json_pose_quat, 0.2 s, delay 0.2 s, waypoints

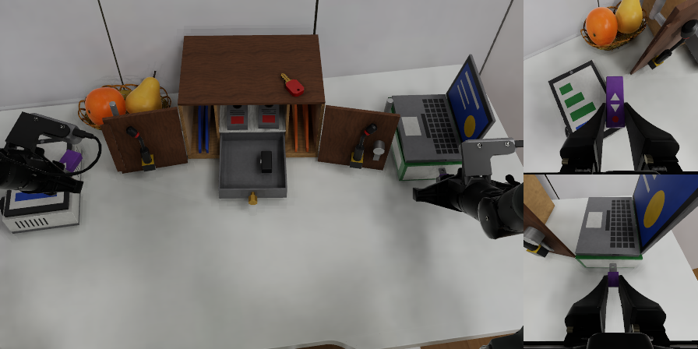R 360 -369 54, 70 -5 -71, -7 -100 -1, 16. L 440 309 103, 48 -23 -85, -46 -89 -1, 27. Camera -125 36 869, 56 -8 -83, -14 -99 0
{"right": {"position": [0.360, -0.369, 0.054], "rotation": [0.011, 0.924, -0.035, 0.381], "gripper": 0.016}, "left": {"position": [0.440, 0.309, 0.103], "rotation": [0.060, 0.934, -0.228, 0.270], "gripper": 0.027}}

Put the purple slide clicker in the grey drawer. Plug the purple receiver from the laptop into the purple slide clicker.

{"right": {"position": [0.337, -0.268, 0.047], "rotation": [-0.064, 0.910, 0.145, 0.383], "gripper": 0.000}, "left": {"position": [0.387, 0.196, 0.105], "rotation": [0.099, 0.821, -0.522, 0.206], "gripper": 0.000}}
